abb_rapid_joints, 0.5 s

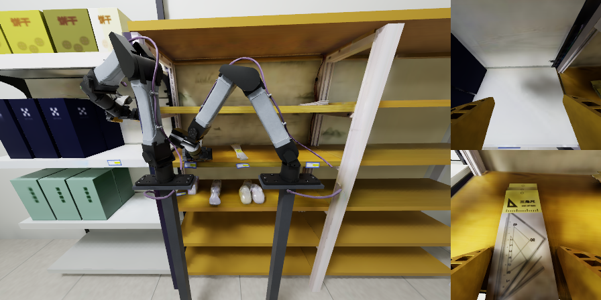R joints 77 121 67 -13 51 60, 218 150 13, 81 7 -58, 10 -99 2, 92. L joints 64 90 73 -40 48 48, 272 510 209, 83 0 -56, 1 -100 1, 93. Camera -445 -4 264, 95 2 -31, 1 -100 -2
T_ROB_R: MoveAbsJ [77.4,121.1,67.5,-13.3,50.8,59.9], vmax, fine, tool0;
T_ROB_R: g_MoveTo 92.1;
T_ROB_L: MoveAbsJ [64.2,89.7,72.7,-40.0,48.3,48.1], vmax, fine, tool0;
T_ROB_L: g_MoveTo 92.8;

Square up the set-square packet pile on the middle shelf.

T_ROB_R: MoveAbsJ [76.7,122.2,68.3,-11.3,51.6,58.8], vmax, fine, tool0;
T_ROB_R: g_MoveTo 92.7;
T_ROB_L: g_MoveTo 93.0;
